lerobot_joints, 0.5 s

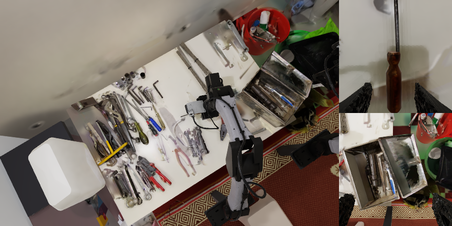R joints -13 78 98 -85 -6 -12, 274 -272 306, 44 1 -90, 0 -100 -1, 94. L joints -23 130 100 -61 -12 -95, 409 100 18, 6 20 -98, 95 -31 -1, 51. Camera 316 335 1032, 16 -10 -98, -53 -85 0
{"right_j1.pos": -13.1, "right_j2.pos": 77.5, "right_j3.pos": 97.9, "right_j4.pos": -84.8, "right_j5.pos": -6.1, "right_j6.pos": -11.8, "right_grip.pos": 100, "left_j1.pos": -22.7, "left_j2.pos": 130.2, "left_j3.pos": 100.2, "left_j4.pos": -61.2, "left_j5.pos": -12.1, "left_j6.pos": -95.1, "left_grip.pos": 55}

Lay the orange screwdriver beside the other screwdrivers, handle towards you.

{"right_j1.pos": -13.1, "right_j2.pos": 77.5, "right_j3.pos": 97.9, "right_j4.pos": -84.8, "right_j5.pos": -6.1, "right_j6.pos": -11.8, "right_grip.pos": 100, "left_j1.pos": -22.7, "left_j2.pos": 130.5, "left_j3.pos": 99.9, "left_j4.pos": -60.9, "left_j5.pos": -12.1, "left_j6.pos": -94.9, "left_grip.pos": 51}
